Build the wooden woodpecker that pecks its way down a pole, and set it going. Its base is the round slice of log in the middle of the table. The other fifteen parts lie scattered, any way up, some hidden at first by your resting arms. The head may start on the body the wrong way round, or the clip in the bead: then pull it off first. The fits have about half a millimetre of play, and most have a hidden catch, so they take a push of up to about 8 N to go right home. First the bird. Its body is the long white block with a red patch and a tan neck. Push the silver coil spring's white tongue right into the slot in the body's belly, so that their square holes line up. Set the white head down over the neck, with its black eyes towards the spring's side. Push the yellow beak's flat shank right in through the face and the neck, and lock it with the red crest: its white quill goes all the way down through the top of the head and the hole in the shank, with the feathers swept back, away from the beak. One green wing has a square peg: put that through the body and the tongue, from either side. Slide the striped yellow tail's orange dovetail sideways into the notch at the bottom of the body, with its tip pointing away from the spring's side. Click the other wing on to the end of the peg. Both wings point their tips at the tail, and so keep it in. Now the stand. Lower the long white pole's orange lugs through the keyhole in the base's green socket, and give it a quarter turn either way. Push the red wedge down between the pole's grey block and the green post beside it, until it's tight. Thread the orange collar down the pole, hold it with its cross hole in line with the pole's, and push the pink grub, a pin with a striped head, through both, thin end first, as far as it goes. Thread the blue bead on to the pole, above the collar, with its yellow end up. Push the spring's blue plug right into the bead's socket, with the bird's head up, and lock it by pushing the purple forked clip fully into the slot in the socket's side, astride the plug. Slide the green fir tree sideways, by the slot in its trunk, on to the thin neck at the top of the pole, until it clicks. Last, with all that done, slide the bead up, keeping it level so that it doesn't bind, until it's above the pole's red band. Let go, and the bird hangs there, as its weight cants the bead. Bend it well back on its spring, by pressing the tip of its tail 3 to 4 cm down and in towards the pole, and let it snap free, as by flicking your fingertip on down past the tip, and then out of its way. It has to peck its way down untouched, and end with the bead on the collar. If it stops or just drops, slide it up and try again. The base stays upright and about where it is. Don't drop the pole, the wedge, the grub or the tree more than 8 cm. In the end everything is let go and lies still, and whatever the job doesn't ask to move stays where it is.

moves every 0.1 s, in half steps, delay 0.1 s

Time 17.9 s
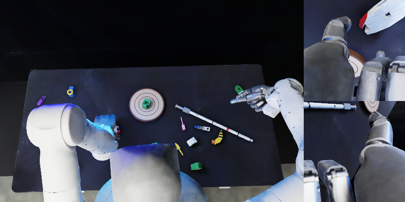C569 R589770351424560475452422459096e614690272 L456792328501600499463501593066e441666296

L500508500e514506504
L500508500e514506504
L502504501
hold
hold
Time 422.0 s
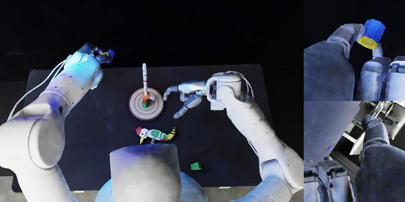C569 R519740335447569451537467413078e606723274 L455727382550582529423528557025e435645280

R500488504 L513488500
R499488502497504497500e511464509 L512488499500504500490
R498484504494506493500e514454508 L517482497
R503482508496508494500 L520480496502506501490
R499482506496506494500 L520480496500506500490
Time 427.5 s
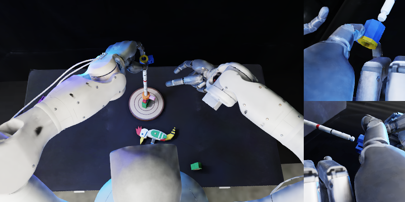C569 R518703346422562489464442427078e604655265 L492701363547587517468499595025e423640269

R500492500501504503500 L498506499
R499494502
hold
hold
hold
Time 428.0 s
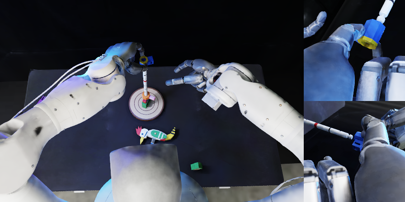C569 R518702346421561491463442427078e603653264 L492702363547587517469498595025e423640269

L501502503
L500504504
L501506503502498501490
L501506503
L501506503
L500506504e492508507
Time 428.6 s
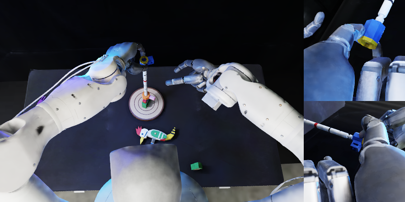C569 R518702346421561491463442427078e603653264 L492703364546587518468497595025e423641270

L500506504502498501490e492510507
L499506502
hold
hold
hold
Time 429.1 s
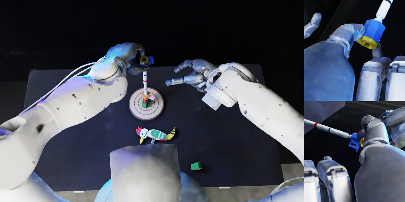C569 R518702346421561491463442427078e603653264 L492704364546587519467496594025e422642271

hold
L500502500
L500504500
L500506500
L500506500
L500506500
L500506500
L500506500
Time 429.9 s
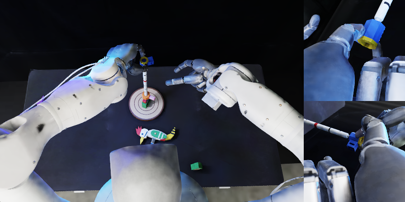C569 R518702346421561491463442427078e603653264 L492705364546587520467496594025e422642272

L500506500
hold
hold
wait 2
L500508500498498499490
L500516500497494501490
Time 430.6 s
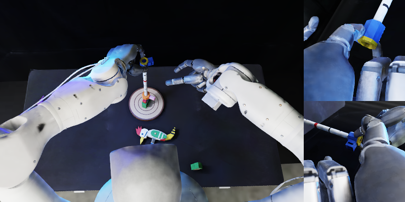C569 R518702346421561491463442427078e603653264 L492707364546587519467496594025e422643272

L500520500497494501490
L500522500500496500490
L498526499500496500490
L500528500500496500490
L500528500500494500490
